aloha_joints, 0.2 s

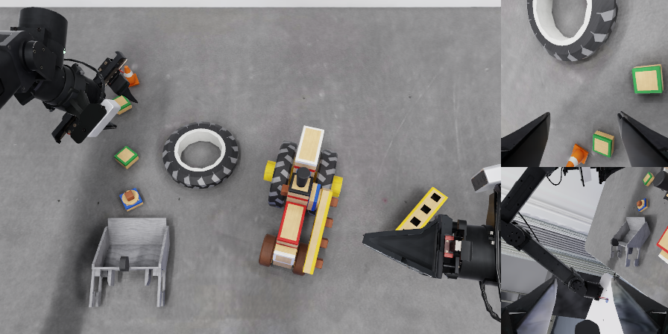R joints 1 50 41 -37 -72 25, 179 -135 254, 20 96 -20, 31 -26 -91, 46. L joints -1 115 95 -49 24 137, 464 223 113, 32 -42 -85, -52 67 -52, 57. Camera -3 2 716, 51 0 -86, 1 -100 1
[-0.018, 2.001, 1.663, -0.848, 0.419, 2.387, 0.65, 0.022, 0.868, 0.723, -0.643, -1.265, 0.435, 0.52]

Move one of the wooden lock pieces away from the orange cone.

[0.061, 2.092, 1.718, -0.813, 0.500, 2.372, 0.66, 0.022, 0.868, 0.723, -0.643, -1.265, 0.435, 0.52]
